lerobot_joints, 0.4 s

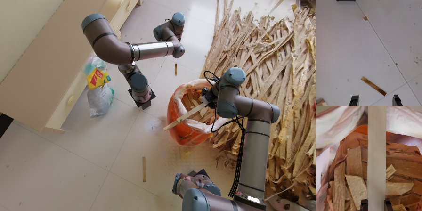R joints 132 -89 90 -84 -85 42, 245 38 611, -13 -2 -99, -1 100 -2, 23. L joints 89 -100 130 -119 -90 -1, 364 515 421, -1 0 -100, 0 100 0, 46. Camera -113 -28 1490, 14 22 -97, 85 -53 0
{"right_j1.pos": 131.9, "right_j2.pos": -89.0, "right_j3.pos": 89.9, "right_j4.pos": -84.3, "right_j5.pos": -85.3, "right_j6.pos": 42.2, "right_grip.pos": 26, "left_j1.pos": 88.7, "left_j2.pos": -100.2, "left_j3.pos": 130.2, "left_j4.pos": -119.2, "left_j5.pos": -90.0, "left_j6.pos": -0.6, "left_grip.pos": 52}

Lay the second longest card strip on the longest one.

{"right_j1.pos": 131.8, "right_j2.pos": -89.2, "right_j3.pos": 90.9, "right_j4.pos": -85.2, "right_j5.pos": -85.3, "right_j6.pos": 42.1, "right_grip.pos": 0, "left_j1.pos": 88.7, "left_j2.pos": -100.2, "left_j3.pos": 130.2, "left_j4.pos": -119.2, "left_j5.pos": -90.0, "left_j6.pos": -0.6, "left_grip.pos": 53}
